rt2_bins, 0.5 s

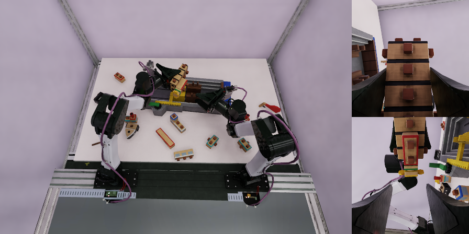R 346 -80 192, 67 74 9, 10 2 -99, 53. L 473 22 204, 66 -75 5, -11 -3 99, 63. Camera -168 6 935, 48 2 -88, 2 -100 -2

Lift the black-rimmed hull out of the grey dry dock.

0 121 135 123 107 127 138 75 148 167 128 128 128 148 192
